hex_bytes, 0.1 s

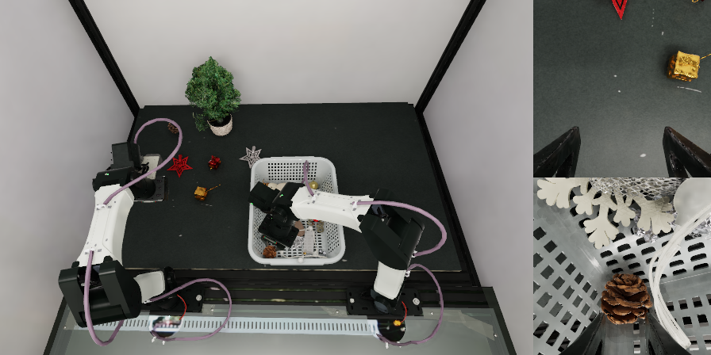R -15 882 323, -22 96 -17, 88 12 -45, 26. L -350 785 461, 0 90 43, 100 0 0, 55. Camera 941, -3 84 54, 100 4 0

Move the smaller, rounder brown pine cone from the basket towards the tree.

8007FB800800800800B917F87E07DC800800800692
